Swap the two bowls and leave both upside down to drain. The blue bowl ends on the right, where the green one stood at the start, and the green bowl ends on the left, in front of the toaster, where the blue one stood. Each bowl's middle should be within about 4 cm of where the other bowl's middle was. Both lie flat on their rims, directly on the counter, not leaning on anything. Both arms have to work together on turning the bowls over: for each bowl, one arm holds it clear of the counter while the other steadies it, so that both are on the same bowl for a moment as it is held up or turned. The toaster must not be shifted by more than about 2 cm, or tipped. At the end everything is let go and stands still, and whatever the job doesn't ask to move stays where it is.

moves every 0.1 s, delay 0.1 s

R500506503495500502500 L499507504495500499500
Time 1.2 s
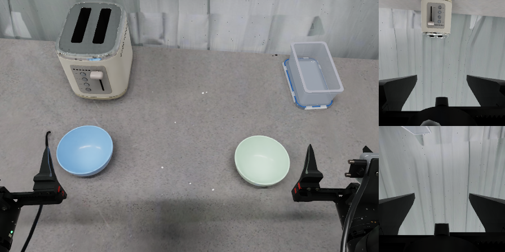C557 R561620319500510600400495500093 L433617315499509600400505498091

R499513505491500503500 L498514508491500497500
R499519508486500506492 L498520513486501495494
R499521510484500507492 L499520516484501493494
R499522512483500508489 L499522517483501493490
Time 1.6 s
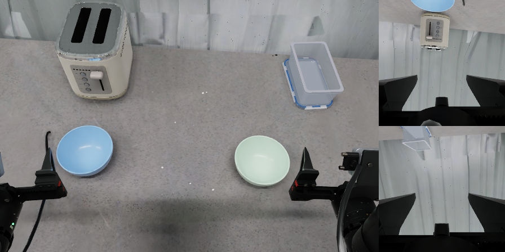C557 R560627321499526597400492501088 L431625318498526597400508496088

R498522512483500508493 L498523517483501493493
R498522512483500509491 L498523518483501492491
R499523513483501509494 L499523519483501492493
R499524513483500509492 L499524519483501493490
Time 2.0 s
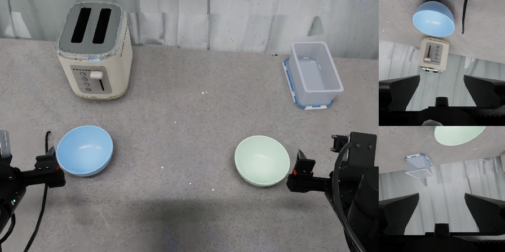C557 R560636324497547588401485504078 L430634323501547588402516493080

R498524513482500508494 L498525518482501493493
R498524512482500508491 L498526517481501493491
R498525511481500508494 L498527516481501493493
R498527510481500508492 L498529515480500492490
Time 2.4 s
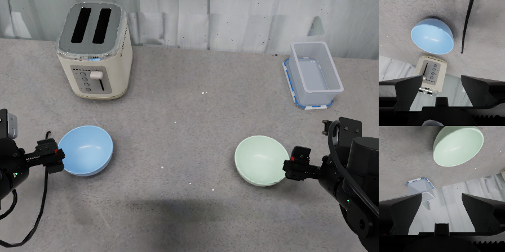C557 R559647328491569572403477510067 L428645330507568573404524488069

R498527510481500508494 L498529515480500492493
R499518505488501506500 L500518509487501495500
R499516504489501505494 L501517507489501496493
R498516505488500505494 L500518508488501495493
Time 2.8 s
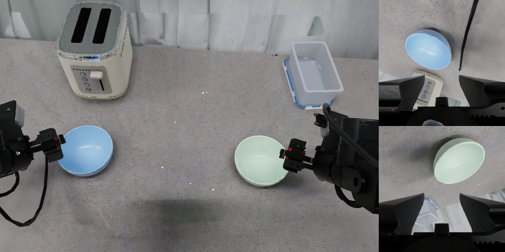C557 R558655331486581557405473515060 L427653335513581558406528482062

R498517505487500505500 L500519509487500495500
R499512501491500504500 L501512504491501496500
R500510501493500503495 L501510502493501497494
R500510502493500503495 L501510503493501497494
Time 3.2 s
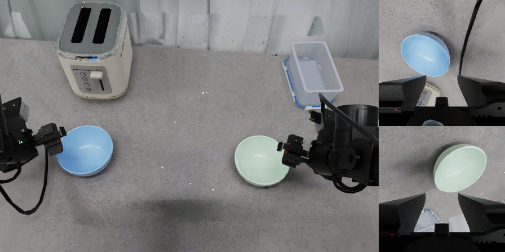C557 R558660333482587545406470519054 L426659338517587546407530478056

R499510502493500503500 L501511503493501497500
R499509501494501503500 L501509502494501497500
R499509500494501503500 L501509502494501498500
R500508501494500503500 L501509503494501498500
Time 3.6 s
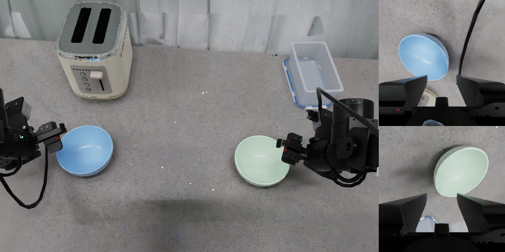C557 R557663334479590539407469521051 L426662340520590540408531475052

R499508501494500503500 L501509502494501498500
R499507500495500502500 L502507501495501498500
R499505498497500501500 L502505499497501498500
R500503498 L502503499
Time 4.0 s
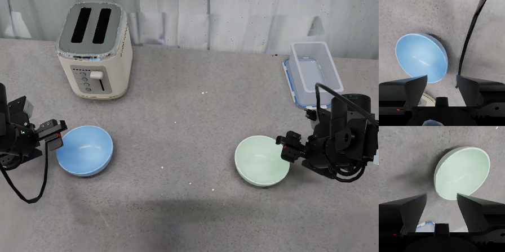C557 R557665335478591534408469523051 L425664341521591535409531474052

R500502498 L502502499
R500502498 L502502499
R500502498 L502502499
R500502499 L502502499
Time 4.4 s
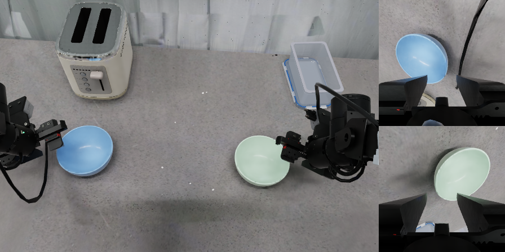C557 R557665335477591534408469523051 L425664341522591535409532474052

hold
hold
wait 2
R499511502 L502511502
R498522504 L503521504
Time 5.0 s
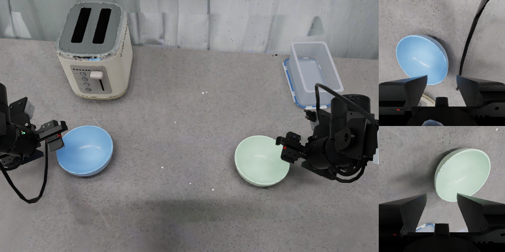C557 R557666335477592533408468524051 L426665341523591534409532474052

R497526506 L503526505
R497525507 L503526505
R498518507 L502520505
R499513505 L501515503
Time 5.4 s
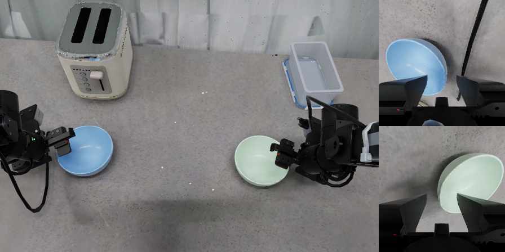C557 R556675336477592532408468524051 L427674343523591533409532475052

R500506504501501499460 L499507502501499501460
R500503502501501499460 L499503500500499501460
R501501501501500499462 L499501500500499501461
R501501501501500499481 L498502499500499501480
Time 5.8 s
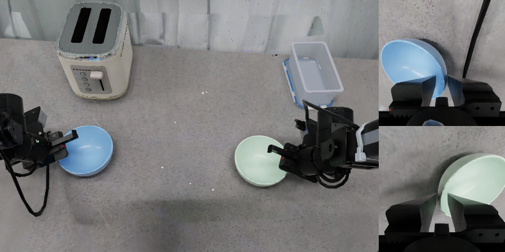C557 R556678337477592533408468524014 L428677343523591534409533475016

R500501500500500500492 L499501499500499500490
R500500500500500500492 L499501499500499500490
R500500500500500500492 L498501499499499501490
R495490506500497500492 L501496499500500500490
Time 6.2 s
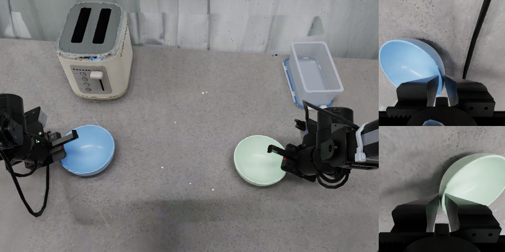C557 R556678337477592533408468524009 L428677343523591534409533475011

R491480513500495500492 L504490499502500499490
R485479522500490500492 L508484500503501497490
R481485526500487500492 L512481502504502496490
R479491524499487500492 L513482502503502495490
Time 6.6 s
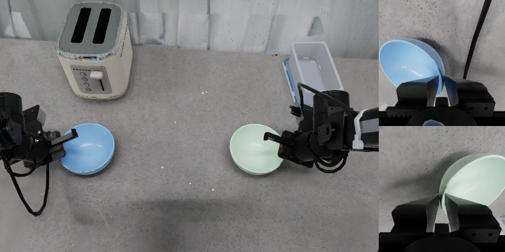C557 R553672344475591532407469517009 L429673343523590536409533476011

R477494525498486501492 L514484501503503495490
R477496528499485501492 L515485502504503494490
R478498526499486501492 L516485503505503494490
R478499526499486501492 L516485504505503494490
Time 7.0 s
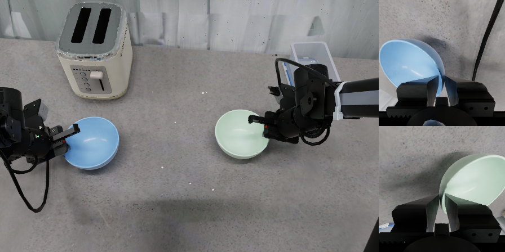C557 R545670353471592528405469503009 L432669344527588539410537479011

R477500527499485501492 L516486506506503494490
R477501526499485501492 L516487506506503494490
R477503526498485501492 L516489506506503494490
R477504526498485501492 L516489506506503494490
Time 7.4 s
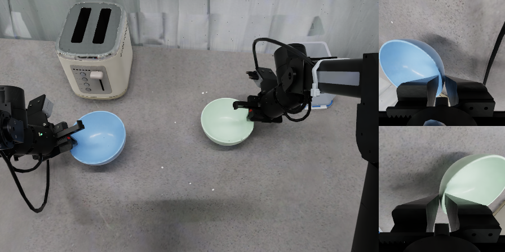C557 R536670366467592522406470485009 L437665345534584543412544484011

R478505524498486502492 L516489506506503494490
R479508521498486502492 L518489508507504493490
R481512520498487502492 L521489509508504492490
R486515513498491501492 L523489509508505492490
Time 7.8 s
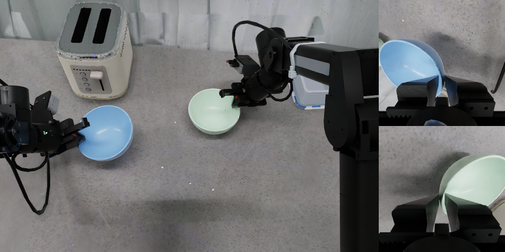C557 R528673377464592516410469469009 L442662347540579547414550490011

R490515505498494501492 L523490509508505492490
R495510501499496501492 L522491509508504492490
R497506500499497502492 L522492509508504492490
R498502500499499502537 L522492510509505492490
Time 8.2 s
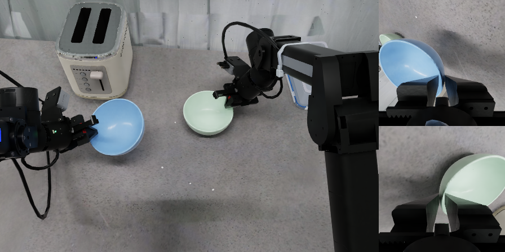C557 R526678379463592512412470464009 L449660350548571552418557498011

R498502499499499502537 L522493510509505491490
R499500498499499501528 L522493510509505491490
R500499498499499501509 L523493509508505492490
R503484495499499500500 L522492509509505492490
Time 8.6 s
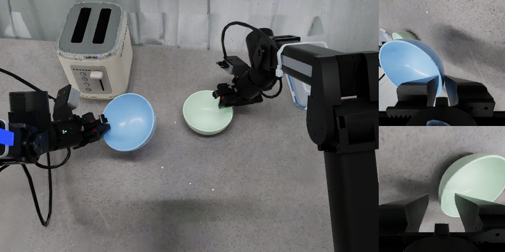C557 R525678379462592512412469463044 L456660353556562555423563507011

R505470493500500499500 L522492509509504492490
R504473494 L515493506506503494490
R499474494502499497500 L513493505505503495490
R494474489501499494500 L513494505505503495490
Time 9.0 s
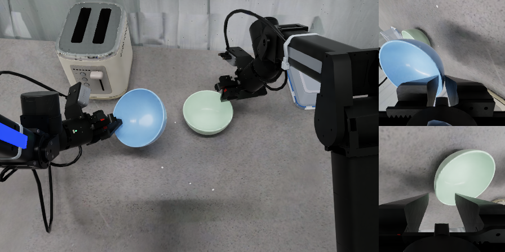C557 R526669378463592514412471462044 L462659356561554558427567515011

R491465489502500492500 L515495506506504495490
R491475494501500495500 L511494505505503496490
R492479492500500494500 L511493505505503496490
R492477489500501492500 L513493506506503495490
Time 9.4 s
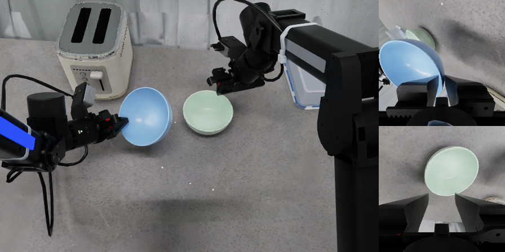C557 R523658376470594517411479460044 L466659357565549559430569519011

R488467488503501491500 L516493506507504494490
R489476493503500495500 L511493505505503496490
R490480491501500495505 L511492506505503496490
R490479487500501493505 L512492506506504495490
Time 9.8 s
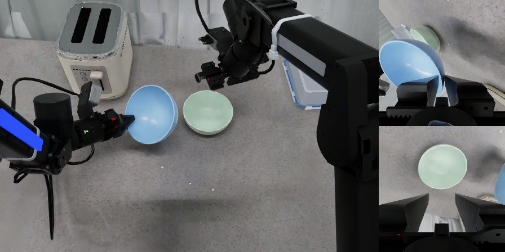C557 R518649372478595520410488459045 L469659359568544559434571523011

R484469485502501491500 L515493506507504495490
R486477490502500495500 L511493504505503496490
R488482488501500495500 L511493504505503496490
R488482485501501494500 L512494505506503495490
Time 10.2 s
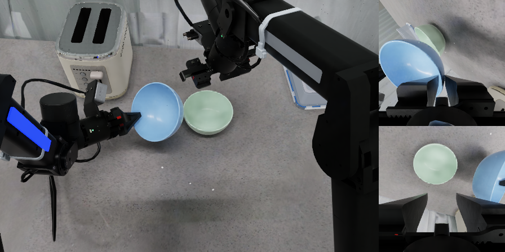C557 R512640368485596523410496458049 L473658360571538560437573528011

R482476483502501494500 L514494505506504495490
R483480487502500497500 L511493504505503496490
R490487489501501496500 L510492504505503496490
R494490489500502496500 L511494504505503496490
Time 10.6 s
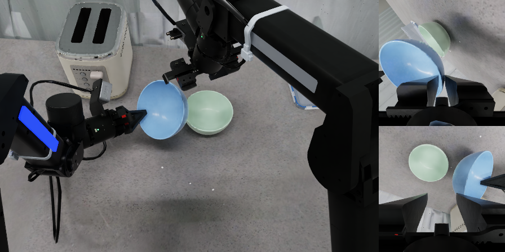C557 R506634363490596525410502457049 L476658362573532560441574533011

R493489490501502496500 L512494503505504496490
R491489490 L510494503505503497490
R495492493 L508494503504503497490
R499495496 L508495503504502497490
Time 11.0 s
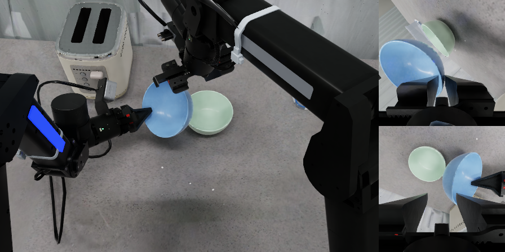C557 R503631359494596527410506457049 L479658363576528559444574537011

R501497498 L509495503504503497490
R502498500 L510495502505503497490
R502498500 L509494502504503497490
R502498500 L508495502504502497490
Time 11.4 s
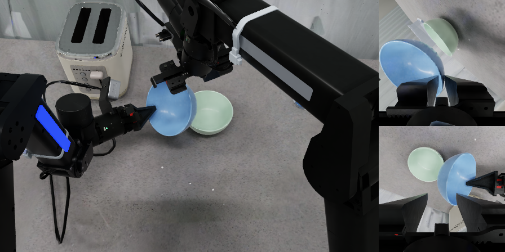C557 R502630358495596526409506458049 L481658364577524559446574540011

R502498500 L508495502504502497490
R502498500 L506496501503502498490
L504495501503502499490
L502496501
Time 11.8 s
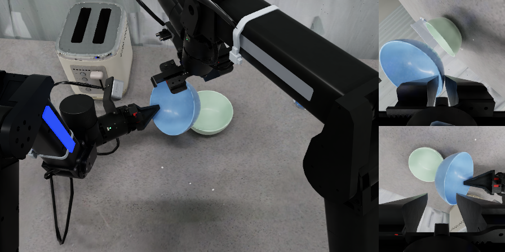C557 R502630358495596527409507458049 L483657365578521558449575542011

L502496500
L502497499
L502497500
L501497500
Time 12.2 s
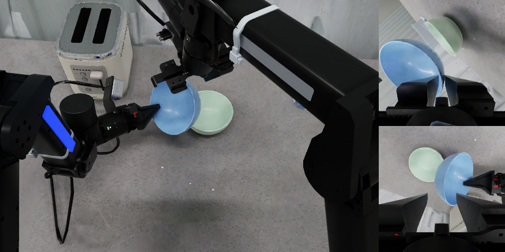C557 R502630358495596527409507458049 L484657365579520558449575543011

hold
hold
hold
hold
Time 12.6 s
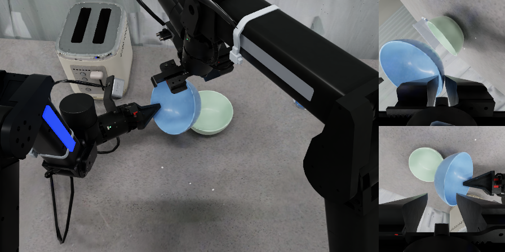C557 R502630358495596527409507458049 L484656365579519558450574545011

R502512505499500501500
R503523509498500503500
R502533512498499503500
R499534511498499502500
R496529509
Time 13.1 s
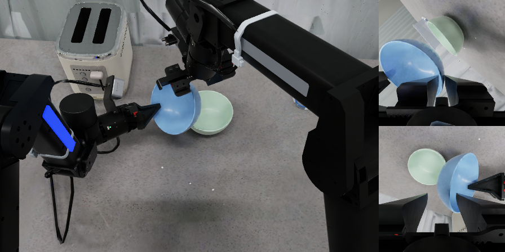C557 R504637361494597525409505460049 L484656365579519558450574545011

R496520506
R497516505500499502496
R497515505
R497516504
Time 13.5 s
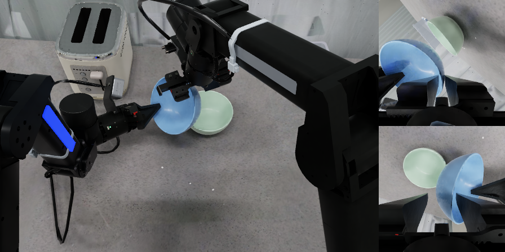C557 R503644363493597525409504459047 L484656365579519558450574545011

R498514503
R498512503
R498509502
R498510501
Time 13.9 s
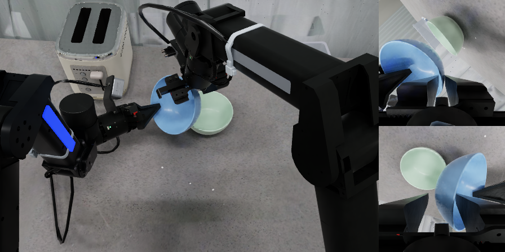C557 R503647364492597525409503459046 L484656365579519558450574545011

R498511501
R498512502
R498509501499499500460
R499506501499499500460
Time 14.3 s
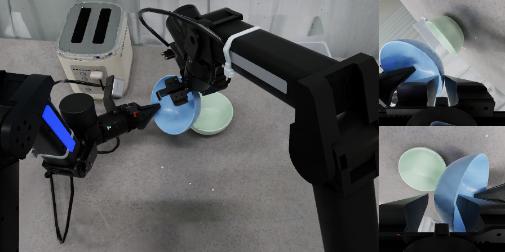C557 R503649365492597525409503459046 L484656365579519558450574545011

R499504500499499500468
R497503499499499502480
R496503499499499502480
R496503499499499502480
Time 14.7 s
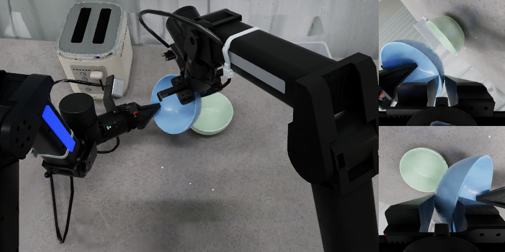C557 R503650365494597525409505459021 L484656365580519557450574545010

R497502499
R497502499
R497501499
R498501499
hold
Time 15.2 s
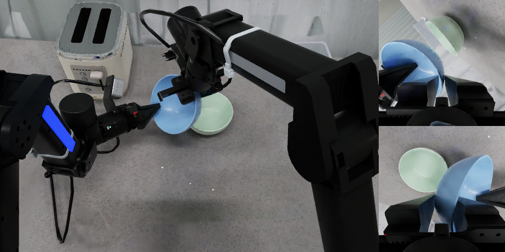C557 R503651365493597524409504459021 L484656365580519557450574545010

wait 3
L500500500500500500536
L500500500500500500536
L501500500500500500528
R505500503502501497490 L501500499500500500509
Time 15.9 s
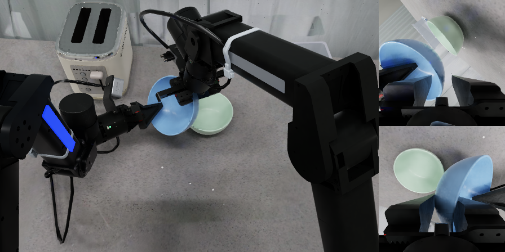C557 R502651364490597523409500458021 L484656365579519558450574544039

R505500503501501497490
R503499502
R502499501
R503498499503498499490 L492499494
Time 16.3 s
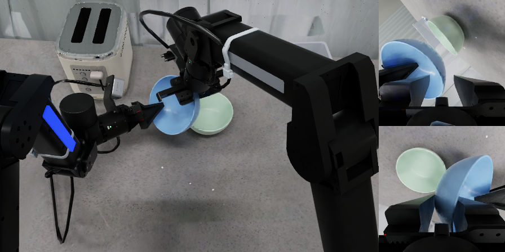C557 R502651365492597524409502458021 L484656365579519558450574544043

R504497497505495498490 L484497489
R505493497509491497490 L476490485499501504500
R505489498512488497490 L472485483499501508500
R506488497515485496490 L479485485498502512500
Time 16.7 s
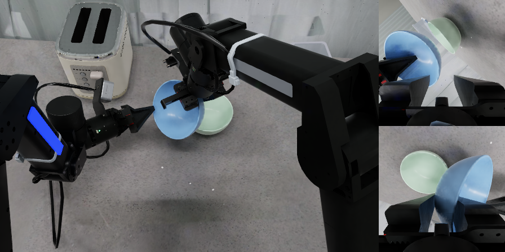C557 R505651363493596528412507453021 L477653361578522558447573543043

R507488497517484495490 L486491488496503515500
R507487497517483495490 L492493491494503516500
R507486498518483495490 L493494495494502517500
R507487498518483495490 L495494497494502517500
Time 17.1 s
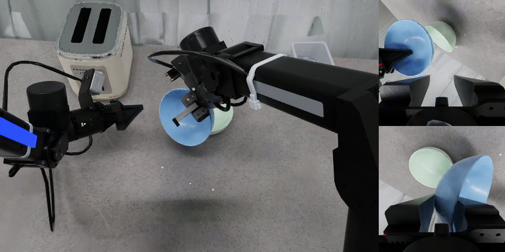C557 R508649360491591541422519441021 L473648358575535556438567542043

R507487498518483495490 L497494497495502516500
R506488498518483496490 L498494497495502516500
R506489499518483496490 L498492498495502516500
R507491500518483496490 L499491498495502517500
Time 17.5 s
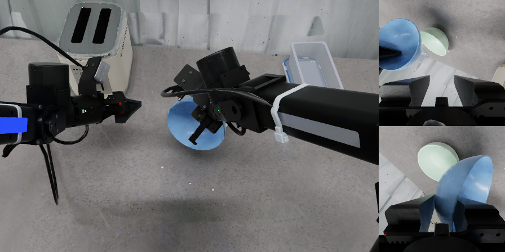C557 R512646356485580557439538431021 L472644358567554551426554539043

R506491500518482496490 L499491498494502517500
R505491499518482496490 L500492498494501516505
R504491499518482496490 L499492498495501516505
R504491498518482496490 L500492497495502516500
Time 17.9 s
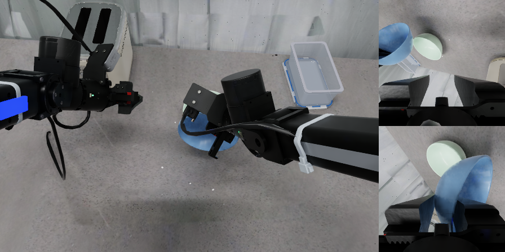C557 R516646355478571567454553429021 L472640358557568547418543538045

R504490498519482496490 L501490498495502516500
R504490498519482496490 L502491498495501516500
R504490498519482496490 L502492497494501516500
R505490497519482496490 L502493497494501516500
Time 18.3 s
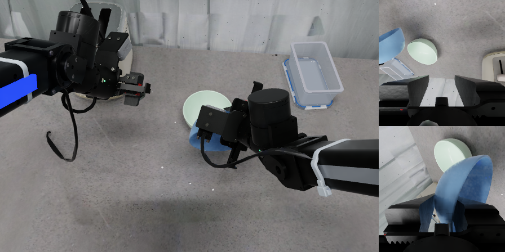C557 R520646353467559573472568432021 L473635358543580542412528538046

R504490496519481496490 L502492497494501516500
R504490495519481495490 L503493497494501516500
R504491494519481495490 L503493497494502516500
R504492494518482495490 L503492497494502517500
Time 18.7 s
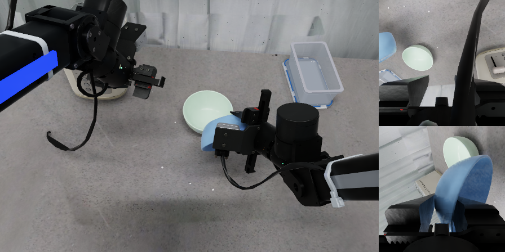C557 R523646351452545576491583445020 L475631359525590535408511538046

R504492493518482495490 L503492496494501517500
R505492492518481495490 L503494496495501514500
R505493491519481495490 L502496496495500512500
R506499492518481495490 L499498497497499507500
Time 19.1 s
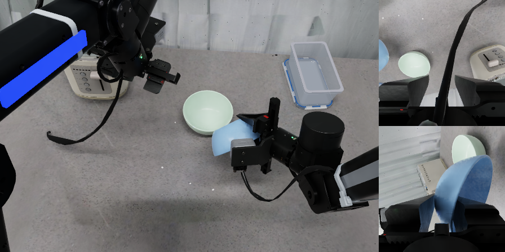C557 R526645349441535573504591459020 L478628359511595530409497540046

R507505492518481495490 L498499496498499503500
R508517496515485496490 L497500498
R508525500512489497490 L498500499
R505520500508493498490 L498500499
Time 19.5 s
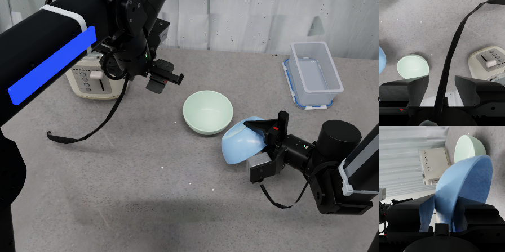C557 R530649348429525565514597479020 L478628358506596528409493541046

R503516501505496499490 L498500499
R502517502503497500490 L498499499
R503516501
R501510499
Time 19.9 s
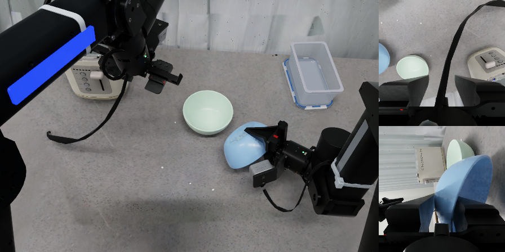C557 R533659350426523564517597485020 L478628358505596527409493540046

R499502498
R499501497
R500500496496499497516
R501498495493499493516
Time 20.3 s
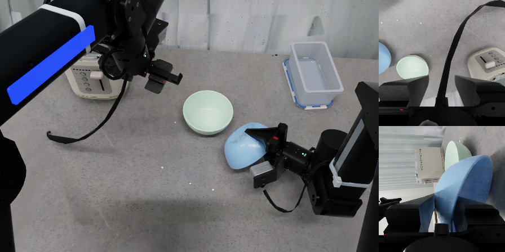C557 R533660350426522563517598486021 L477628358505596527409493540046

R503504494488499488532
R503513492484499486521
R505523489482499484529
R505527486482499484520
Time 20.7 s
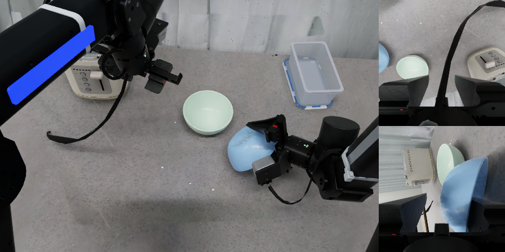C557 R535661350430540560531592476056 L477628358505596527409493540046

R507528485483500484525
R507526486484499485516
R510523484489499490509
R513520482492499494500
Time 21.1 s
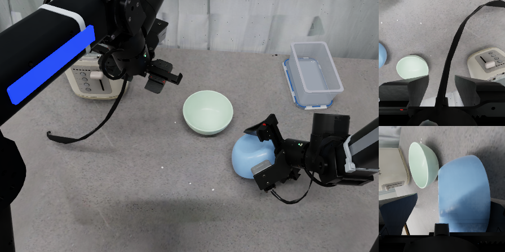C557 R538669346441563551549578460084 L477628358505596527409493540046

R517515479496499497500
R519511479
R518507478
R516504478
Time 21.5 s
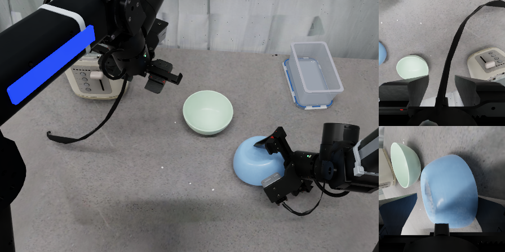C557 R545675341445568548553573457085 L477628358505596527409493540046

R517501477499498502500
R518499476500498502500
R513491480500498503500
R507485483499498503500
